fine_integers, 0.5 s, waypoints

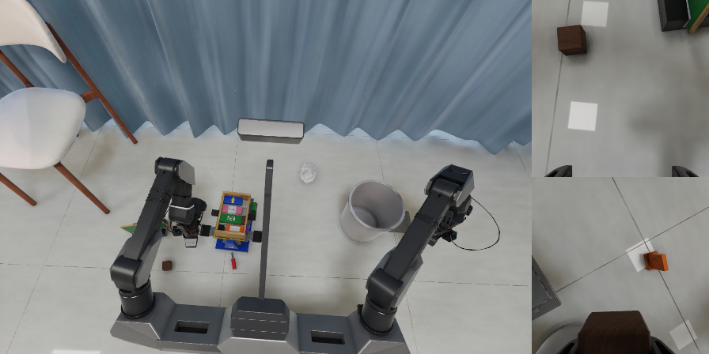R 234 -609 239, -8 13 -99, -88 45 13, 37. L 204 287 139, -2 9 -100, 99 12 -1, 65. Camera -122 -13 1284, 49 1 -87, 6 -100 2
23446,-60940,23894,-16307,26712,2466,3697,20442,28747,13925,-20269,-22951,-858,6464

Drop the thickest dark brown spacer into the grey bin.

28863,-54733,30064,-16311,26185,3530,0,16122,33809,10492,-17581,-21709,-3189,6542
